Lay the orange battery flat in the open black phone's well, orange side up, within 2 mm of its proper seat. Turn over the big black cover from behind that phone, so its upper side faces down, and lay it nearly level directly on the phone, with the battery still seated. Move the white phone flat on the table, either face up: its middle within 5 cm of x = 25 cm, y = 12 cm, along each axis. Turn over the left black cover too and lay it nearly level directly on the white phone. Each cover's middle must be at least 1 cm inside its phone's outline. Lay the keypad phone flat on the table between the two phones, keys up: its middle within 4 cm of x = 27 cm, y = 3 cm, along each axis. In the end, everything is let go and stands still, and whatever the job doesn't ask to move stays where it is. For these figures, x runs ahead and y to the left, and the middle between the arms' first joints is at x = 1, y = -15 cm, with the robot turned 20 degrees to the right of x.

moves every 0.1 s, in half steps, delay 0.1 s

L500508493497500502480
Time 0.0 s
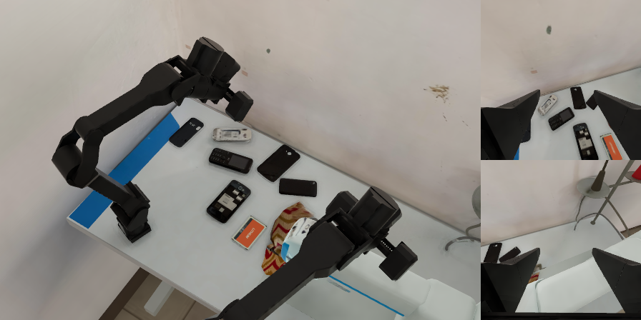C556 R570719354561566544560499420086 L497715448559563550563501423086

L501514486496498505481
L505544458486496512495
L508570433479492519506
L509592412471490526500
L509598404470490529500
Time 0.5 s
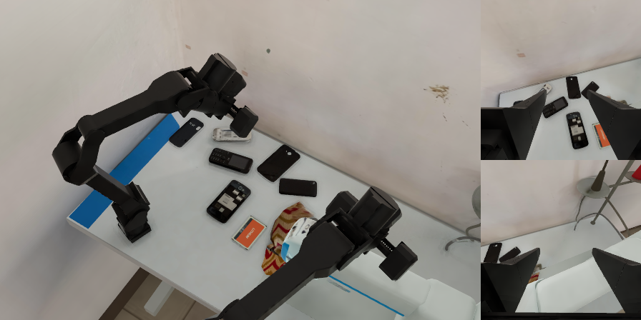C556 R570719354561566544560499420086 L498725438551574543565500424066

L510600402470490529500
L510600402470490529500
L510600402469490530500
L510600402469488530500
L510600402469488530500
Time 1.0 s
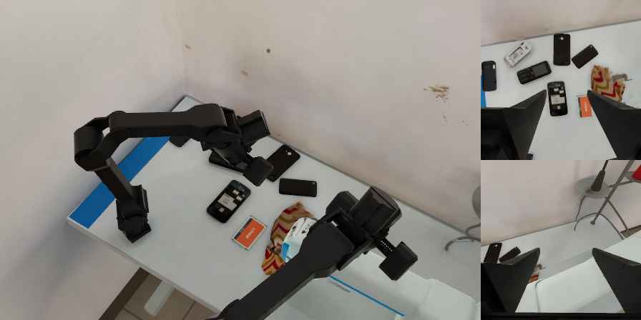C556 R570719354561566544560499420086 L500753411522595523573499432066

L512598401469490530500
L511592408472490528500
L509586412473492525500
L507558440481494515500
L506532466489496509500
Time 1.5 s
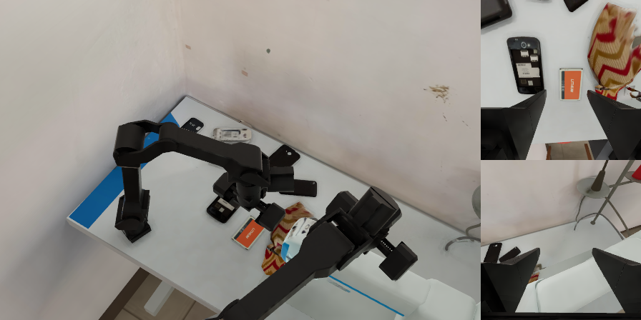C556 R570719354561566544560499420086 L502773390500600503578501438066

L503510489
L502502496
hold
hold
L503520498501500497500
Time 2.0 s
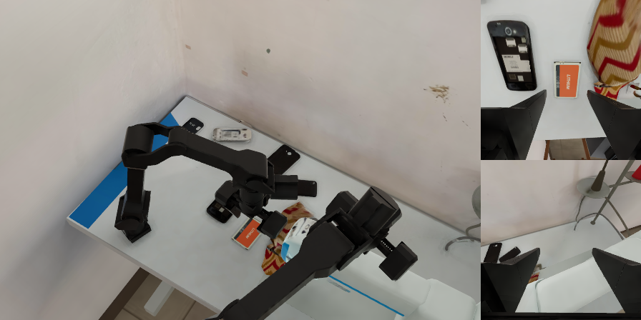C556 R570719354561566544560499420086 L502776387497600499579502438066

L504540495501500495500
L501556497
L500558500
L499540503
L500518500
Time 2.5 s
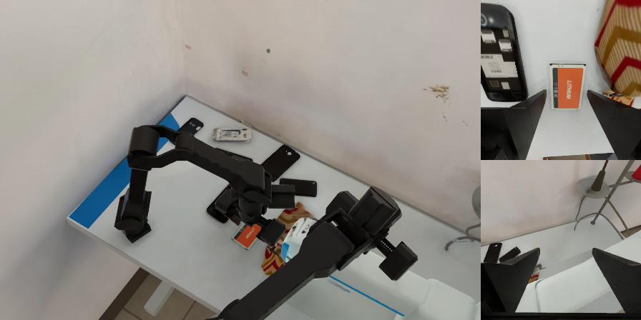C556 R570719354561566544560499420086 L502786387500600500579500438066

L502504499
hold
L500500500500500500482
L500500500500500500482
L501500502500500500493
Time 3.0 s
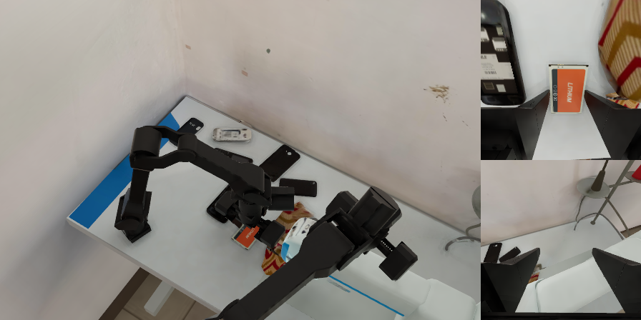C556 R570719354561566544560499420086 L502788387500600500579500438052

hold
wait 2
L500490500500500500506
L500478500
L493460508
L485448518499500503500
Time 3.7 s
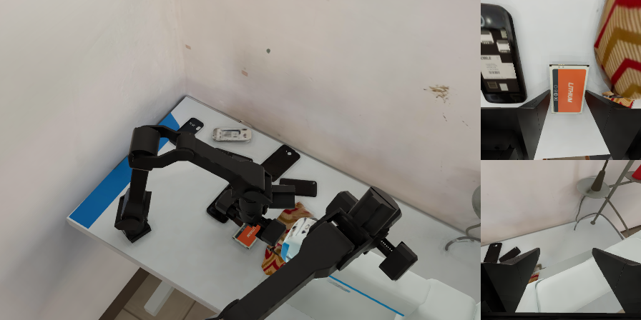C556 R570719354561566544560499420086 L503785387500600500579500439050

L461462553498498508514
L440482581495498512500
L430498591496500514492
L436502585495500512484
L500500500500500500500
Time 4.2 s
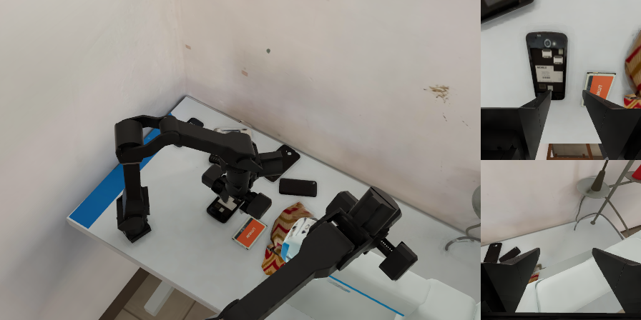C556 R570719354561566544560499420086 L489778405491600497579505439046

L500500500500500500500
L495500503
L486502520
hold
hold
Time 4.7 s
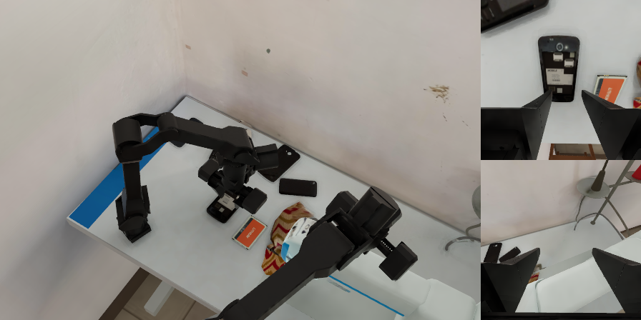C556 R570719354561566544560499420086 L489778405491600497579506439047

hold
hold
L509498488502500499520
L518494476501500497520
L547488441502502492508
L568484414503502489500
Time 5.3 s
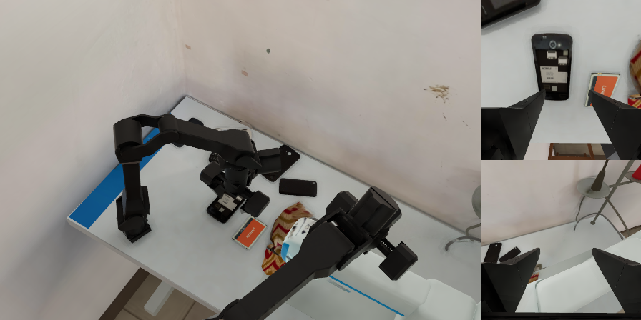C556 R570719354561566544560499420086 L493777400493600498579504439067

L560484419502500492500
L542490445501500495500
L521496476
L507498492
hold
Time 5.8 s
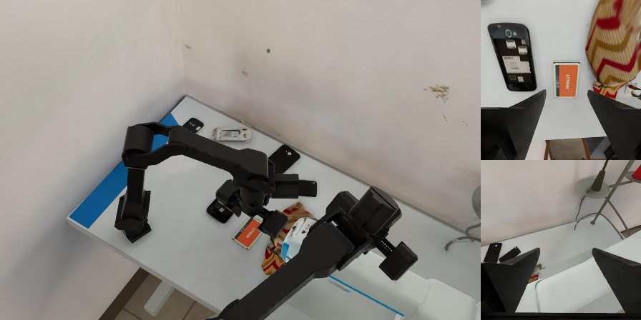C556 R570719354561566544560499420086 L503775388498600499579501438067

hold
hold
L501520497501498497500
L501540495
L500556496
L499564498
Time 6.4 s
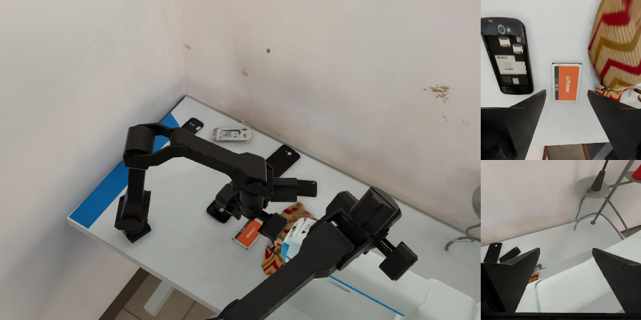C556 R570719354561566544560499420086 L503780387499600499579501439067

L498546501
L500520500
hold
hold
L500502500501500497481
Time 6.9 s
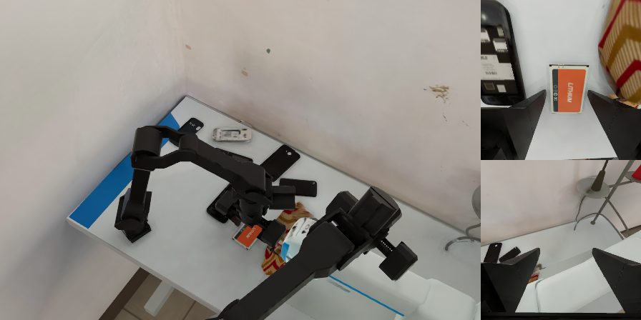C556 R570719354561566544560499420086 L503788387499600499579501439067

L500502500501500497481
L498500501500500500494
hold
hold
hold
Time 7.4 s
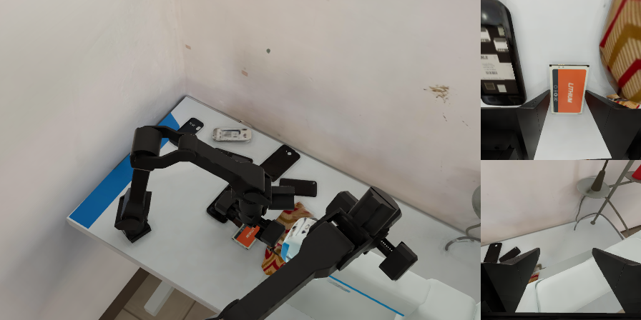C556 R570719354561566544560499420086 L502788387499600500579500439052

L500490500500500500506
L500478500
L493460508
L485448518499500503500
L461462553498500508500
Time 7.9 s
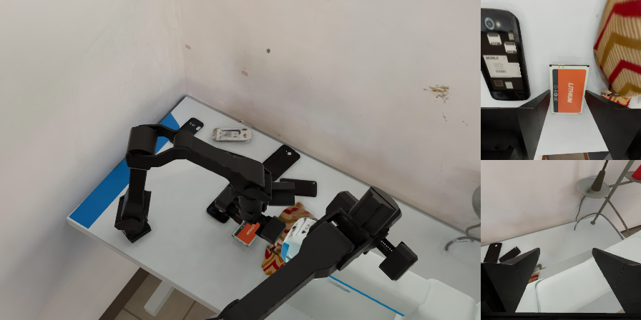C556 R570719354561566544560499420086 L502782388500600500580500439052

L440482581497500511500
L432496590496500514500
L434500585496500514500
L457510553498500508500
L478516526
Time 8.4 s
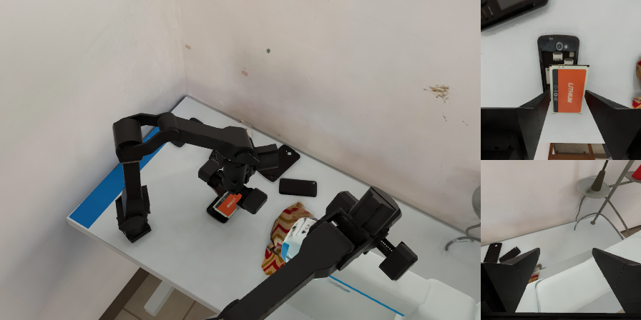C556 R570719354561566544560499420086 L488779407490599497579506439052

L494512506
L497506502
hold
hold
hold
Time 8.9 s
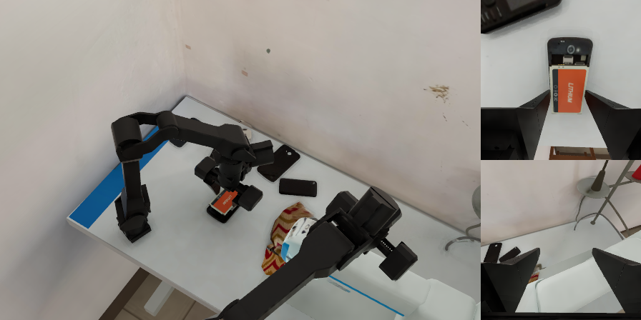C556 R570719354561566544560499420086 L487781409490599497579506440052

hold
L502502503
L503506505
L505510509499500503500
L509512511
L507512508
L504510502
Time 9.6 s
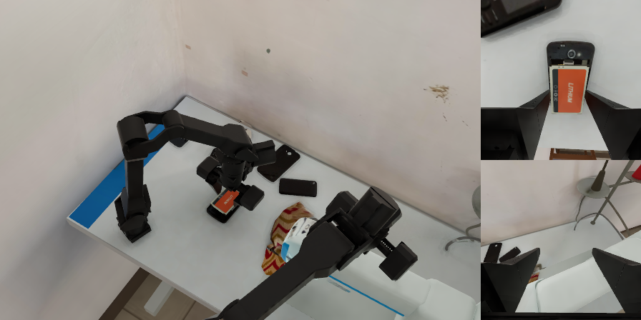C556 R570719354561566544560499420086 L488783410488599496579507440052

L500508500
L500506500
hold
L501502502
L505502501
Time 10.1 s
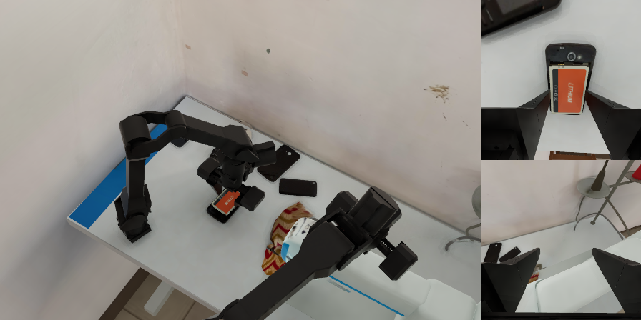C556 R570719354561566544560499420086 L488784411488599496579507440052

L510500501
L507500500498500497500
L503502501496500493500
L500504500495500491500
L500504500495500491500
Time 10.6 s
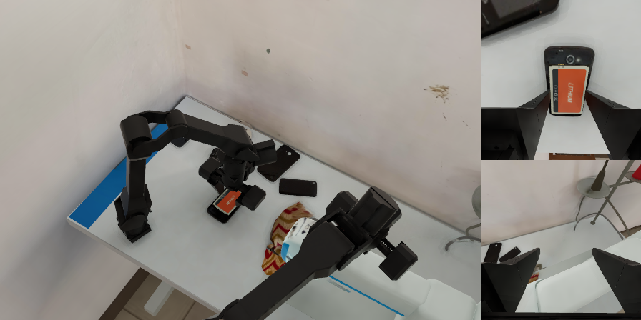C556 R570719354561566544560499420086 L489785411491599495580504440052

L500502500499500494500
L500502500501500495500
hold
hold
L498500501500500500514
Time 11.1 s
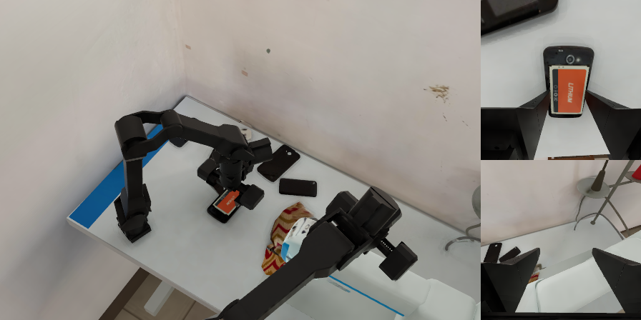C556 R570719354561566544560499420086 L489785411496600494579500439052

L498500501500500500506
hold
L500500500500500500495
hold
hold
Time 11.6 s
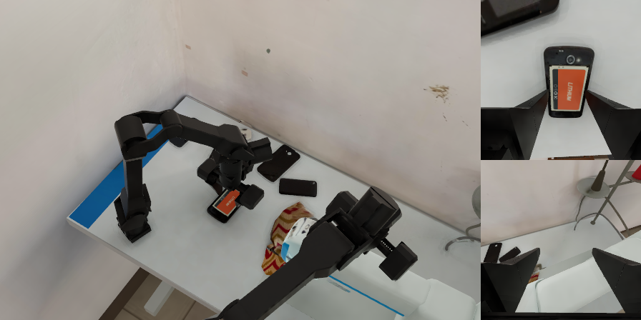C556 R570719354561566544560499420086 L489785411496600494580500439057

hold
hold
L500484500
L500470500
L502452503502502499500
L501442506502506499500
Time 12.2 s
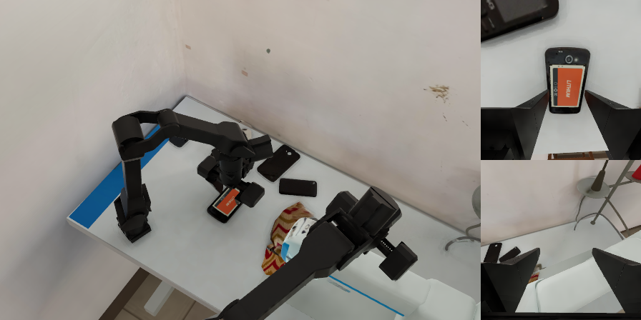C556 R570719354561566544560499420086 L489781411496600494579500439057

L502460524501528497508
L502486543501550497508
L500500564501572497500
L502498575501584497500
L502498580502590496500
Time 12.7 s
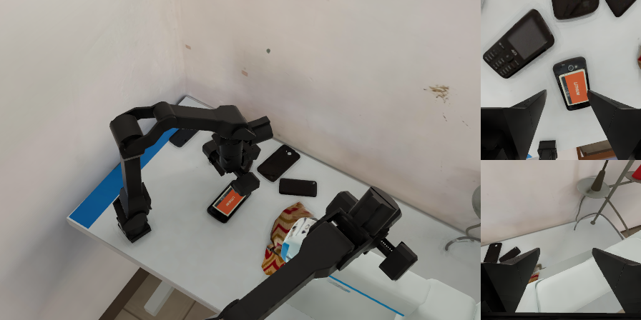C556 R570719354561566544560499420086 L489776421496600495551498414065

L502498580502590496500
L501498578502588496500
L500498576502586496500
L501500557501566497500
L502498540502546499500
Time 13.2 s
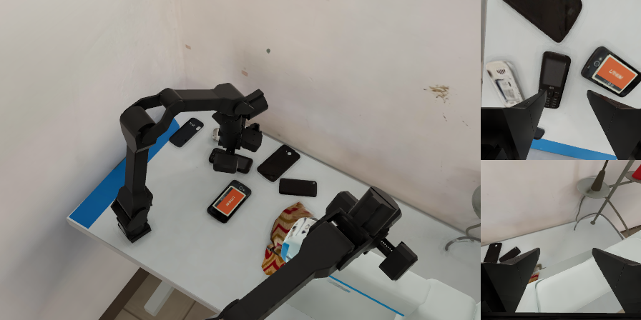C556 R570719354561566544560499420086 L490776439498600498477498403065

L502498520500520500500
L501498509500508500500
hold
hold
hold
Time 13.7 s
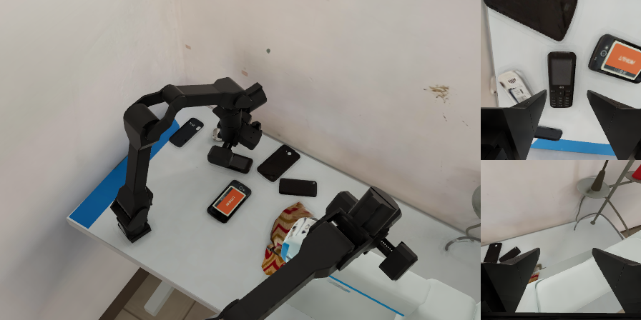C556 R570719354561566544560499420086 L490776443498600498463498407065

hold
L502520508503500498500
L504540514505498497500
L501556509
L499558503
L499540498
L500518500
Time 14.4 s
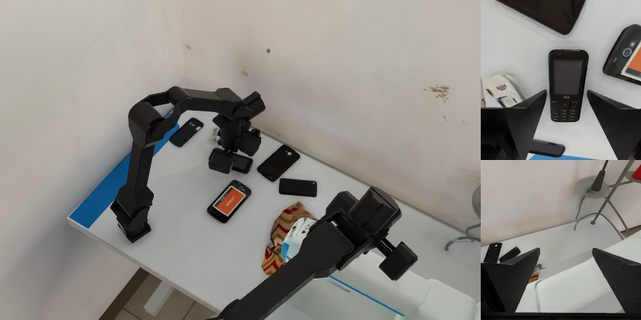C556 R570719354561566544560499420086 L490786445500600500464500407065

hold
hold
L499502498500500500481
L499502498500502500481
L500500500500500500494
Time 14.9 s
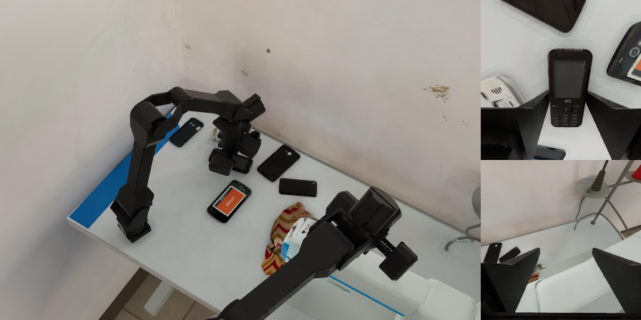C556 R570719354561566544560499420086 L490787445500600500464500407053

L499500498500500500495
L500500500500500500495
L500500500500500500495
L500488500500500500505
L500478500
L499460498500498500500
L497448495500494500500
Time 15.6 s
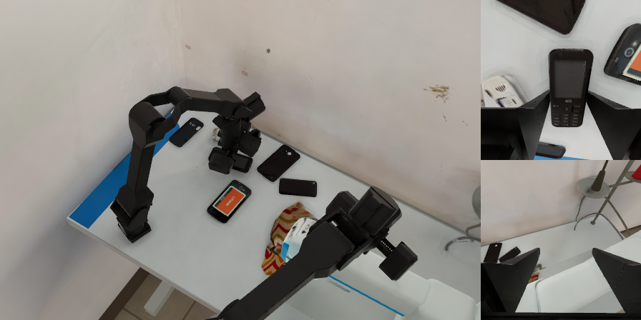C556 R570719354561566544560499420086 L490785445500600500464500407052

L476464482499472498500
L459486473501450497500
L437504460499428498500
L428506452499416498500
L424506449499410498500
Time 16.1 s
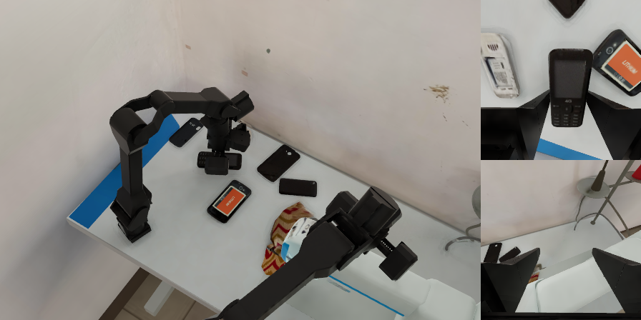C556 R570719354561566544560499420086 L480779438499600500502500400052

L424506449499410498500
L424506449499412498500
L425506451498414497500
L446504462499436498500
L464502474499456498500
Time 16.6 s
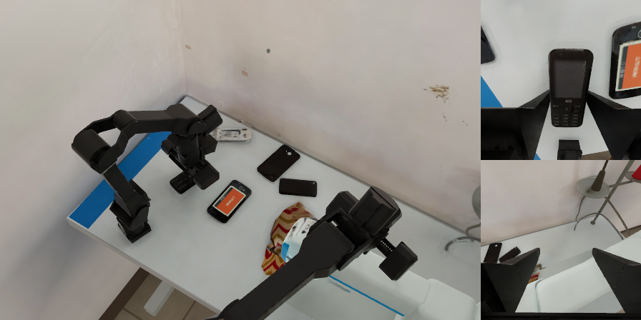C556 R570719354561566544560499420086 L460780425500600499574500433052

L482500489502480499500
L494500497500492500500
hold
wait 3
L500518500
L499536503
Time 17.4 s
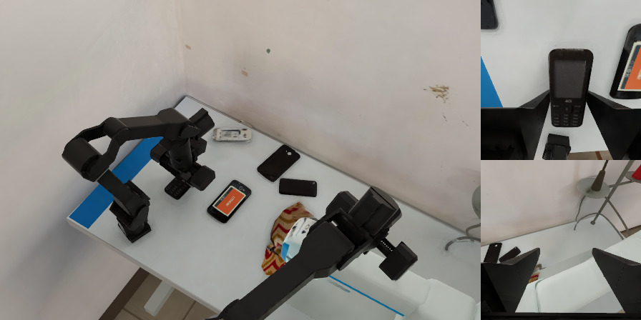C556 R570719354561566544560499420086 L458781424500600499579499439052

L498538501
L498530501
L497518499
L500508500
L502500499500500500514
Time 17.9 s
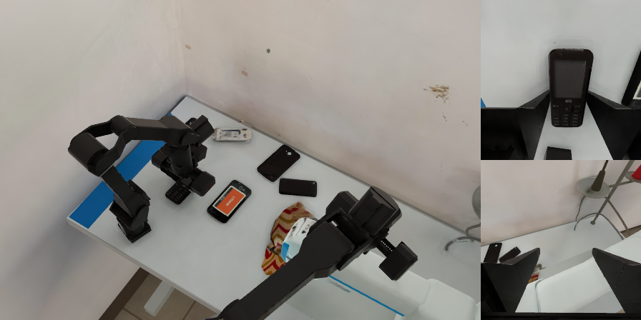C556 R570719354561566544560499420086 L458787424500600500579499439052

L499500498500500500506
hold
L500500500500500500495
hold
hold
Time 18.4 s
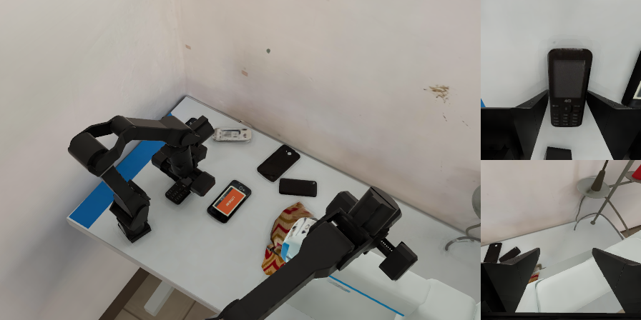C556 R570719354561566544560499420086 L458787424500600500579499439058

hold
L500484500
L500470500
L505452501
L508444502
L544460512502502499524
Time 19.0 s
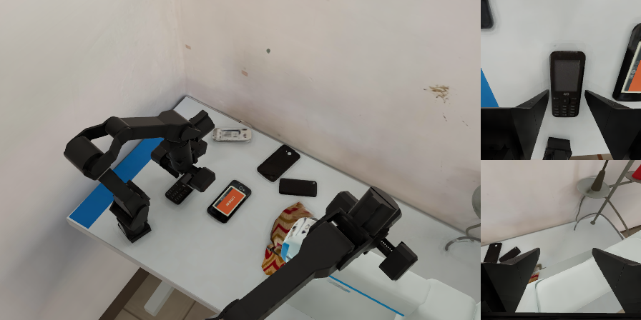C556 R570719354561566544560499420086 L458781424500600500579499439058

L576482519503504498524
L609494525506506494511
L626494531506506494500
L636492532506506494500
L636492532509506495500
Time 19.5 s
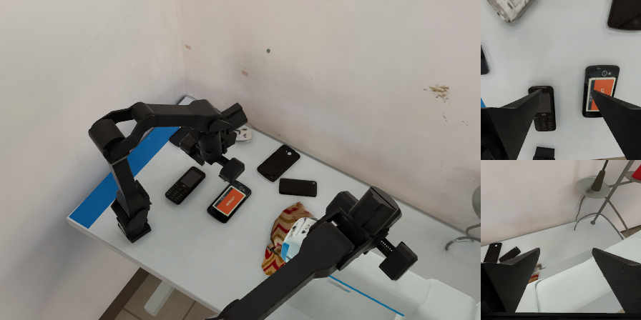C556 R570719354561566544560499420086 L482777430503600503576499435081

L635492533509506495500
L635494533506506494500
L626494531506506494500
L615494526505506497500
L575496517
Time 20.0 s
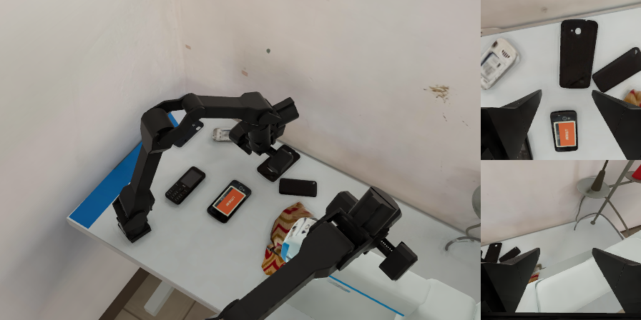C556 R570719354561566544560499420086 L518776438508599509572500431081

L540498509502502499500
L514500504
L504500502
hold
hold
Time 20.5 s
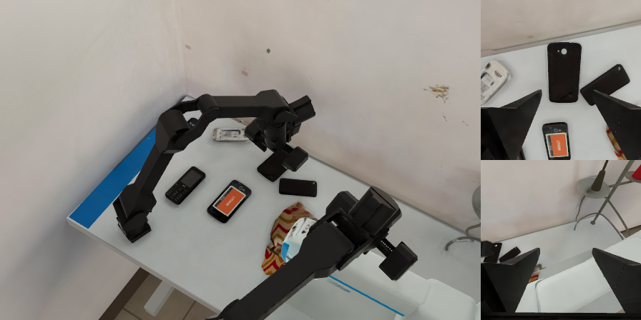C556 R570719354561566544560499420086 L523775439509599510572501430081

hold
R495500503502498499500 L506522510504500495500
R490500506 L511542523510500490500
R459498526510486494500 L507556519508500491500
R429498546517476490500 L502558508
R400498563524466486500 L501540502
R386498571526462485500 L502518499
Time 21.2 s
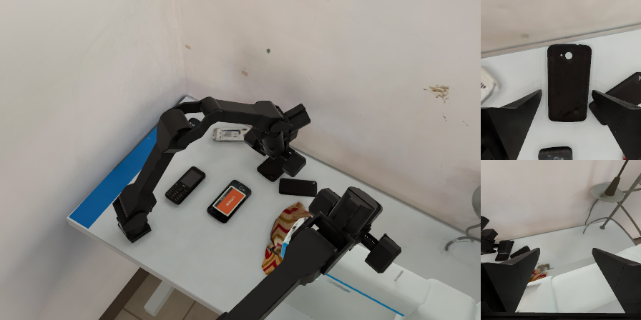C556 R559719360558559556569501428086 L524786442514598514572500431081

R381498574528460484500 L502504499
R381496574530460485500
R381494574530460485500 L500500500500500500481
R378494573529460483500 L500502500500500500481
R378496573529460483500 L499502498500500500494
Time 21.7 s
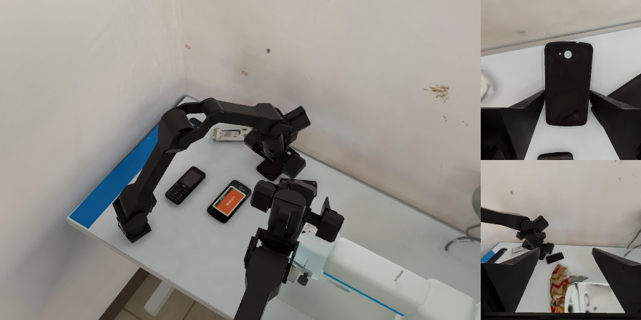C556 R527718382536532588592504460086 L524787442514598514572500431066

R380496572529460483500
R382508571528460484500
R382520568528460484500
R405564555521470488500 L497490499500500500507
R429598541516478491500 L496478498
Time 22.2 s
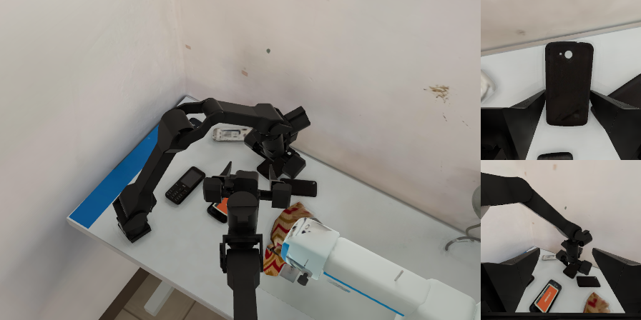C556 R497723399507507600600496494086 L524787442514598514572500431066

R464622521509488495500 L487454489500494500500
R483622507503494498500 L479434484500490500500
R497590502 L455424471500470500500
R498558501 L434426458499454498500
R499524503 L416420447499440498500
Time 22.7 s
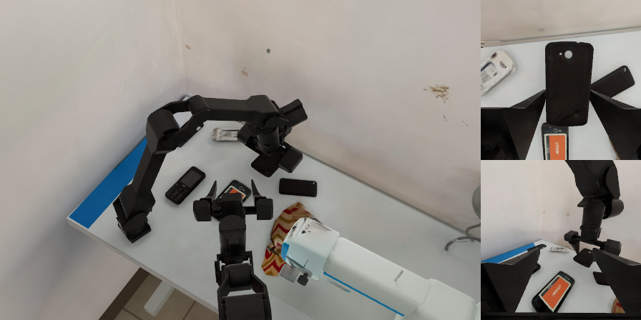C556 R493748402502503600600495499086 L517774438511598516581500441066

R500508500 L407418443499436498500
L408418445500436500500
L413422446500438500500
L439442463502456499500
L461462476501472497500
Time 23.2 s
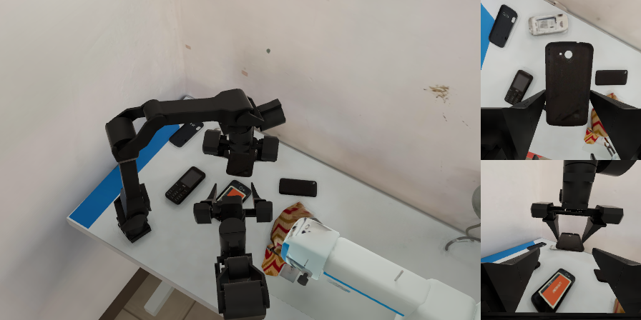C556 R493750402502504600600495499086 L496754424501598520599501490066

L485484490499490498500
L495494496
hold
hold
R500500507
R500500512502502499500
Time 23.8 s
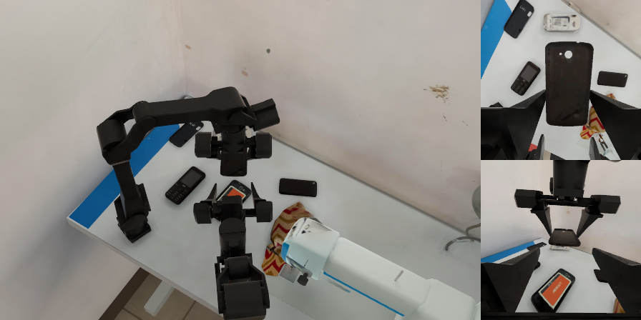C556 R493750402502503600600495499086 L492751422500598520600501498066

R498502533503502501500
R500500551505502501500
R502500555
R501500550504502500500
R499500531
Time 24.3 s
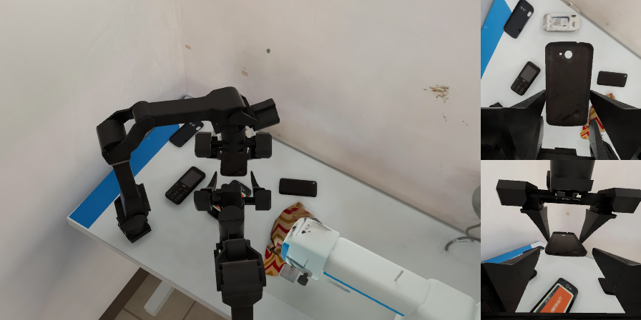C556 R493750413503500600600495497086 L493751422500598520600500498066

R501500513
R501500502500500500477
R500500500500500500477
R500502500500500500491
hold
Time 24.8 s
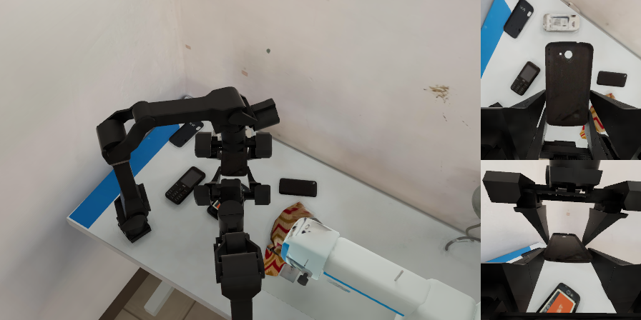C556 R493750415503500600600495497066 L493751422500598520600500498066

hold
hold
L500500500500500500520
L500500500500500500520
R500500500500500516500 L499500503496500500511
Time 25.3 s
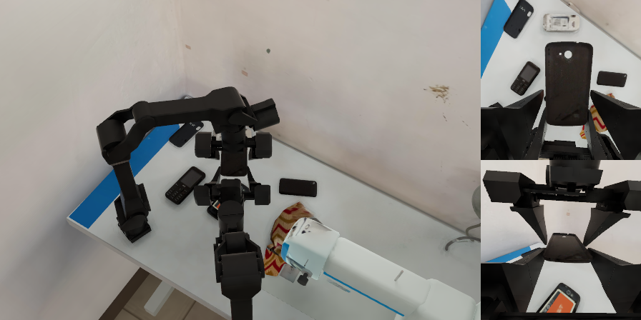C556 R493750415503500600600495497066 L493751422500598520600500498082

R500498500501500530500 L501502506491500501500
R502498499503498572500 L501504518479500503500
R500500500503496605500 L502506524468502505500
R500498500504496627500 L501504522474500503500
R500500500503496628500 L501502513485500502500
